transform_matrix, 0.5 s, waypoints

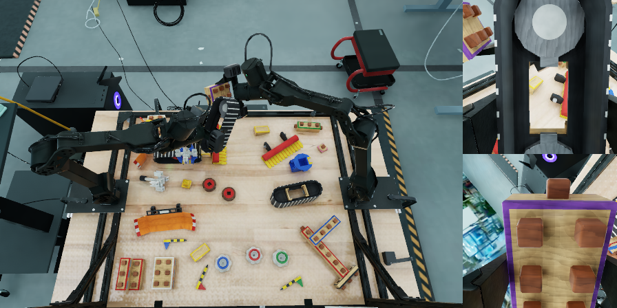R 308 49 240, 36 78 -51, -65 -19 -74, 63. L 157 55 269, 56 -68 -47, -67 -71 22, 67. Camera -304 19 1016, 43 -1 -90, -1 -100 0
right matrix: 0.671 -0.648 0.360 0.308 -0.598 -0.186 0.780 0.049 -0.438 -0.738 -0.512 0.240; gripper: 0.063
left matrix: 0.486 -0.669 0.562 0.157 -0.191 -0.709 -0.679 0.055 0.853 0.222 -0.473 0.269; gripper: 0.067

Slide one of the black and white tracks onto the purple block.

right matrix: 0.671 -0.648 0.362 0.308 -0.599 -0.185 0.779 0.049 -0.438 -0.739 -0.512 0.240; gripper: 0.022
left matrix: 0.461 -0.395 0.795 0.241 0.325 -0.758 -0.565 0.119 0.826 0.518 -0.221 0.279; gripper: 0.026
